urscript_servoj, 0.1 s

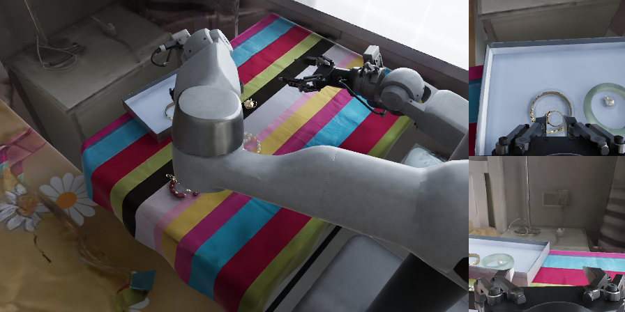R joints -76 80 32 115 8 -24 -7, 544 -202 112, 96 15 -24, 16 -99 0, 88. L joints -25 -72 76 -63 -130 31 -39, 716 43 54, 49 -10 -86, -19 -98 1, 20. Camera 79 547 841, 41 -46 -79, -75 -66 0
servoj([-1.3235, 1.3961, 0.5503, 2.0144, 0.1336, -0.4218, -0.1137]) # right
rq_move(0) # right
servoj([-0.4414, -1.2631, 1.3347, -1.1051, -2.2689, 0.5392, -0.6769]) # left
rq_move(198) # left

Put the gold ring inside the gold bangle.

servoj([-0.3944, -1.3304, 1.3545, -0.9667, -2.2273, 0.5515, -0.6025]) # left
rq_move(208) # left
